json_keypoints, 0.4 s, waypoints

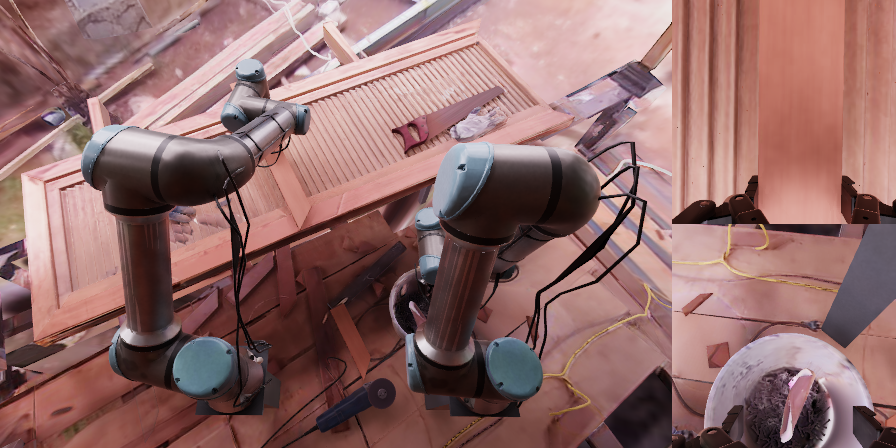R 281 -271 361, -28 -25 -93, -67 74 0, 88. L 709 269 520, -1 0 -100, -44 90 0, 63. Camera -109 33 1491, 48 2 -88, 0 -100 -2
{"right": {"points": [314.8, -240.4, 472.3, 317.2, -310.5, 361.1, 245.2, -230.6, 361.2]}, "left": {"points": [710.0, 269.6, 639.9, 690.9, 306.8, 520.0, 727.9, 231.9, 519.9]}}

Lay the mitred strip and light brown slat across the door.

{"right": {"points": [314.6, -240.4, 472.3, 317.0, -310.5, 361.1, 245.1, -230.6, 361.2]}, "left": {"points": [710.1, 268.6, 637.8, 698.6, 290.7, 517.9, 720.5, 246.1, 517.8]}}
